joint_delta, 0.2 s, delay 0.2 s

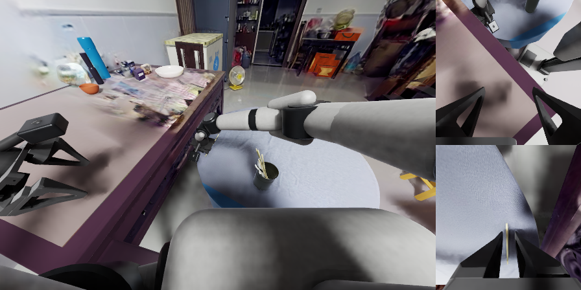R joints -66 -8 -84 -58 -28 -2 -66, 517 126 24, 16 -7 -98, 38 92 0, 22. L joints -96 138 -87 -130 31 11 -78, 210 360 285, 27 -42 -86, -85 -53 0, 89. Torso joints 400. Base. Camera 63 62 531, 70 0 -71, 0 -100 0

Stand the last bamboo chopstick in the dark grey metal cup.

R507496498507496500504502 L500500500500500500500499 B500500500
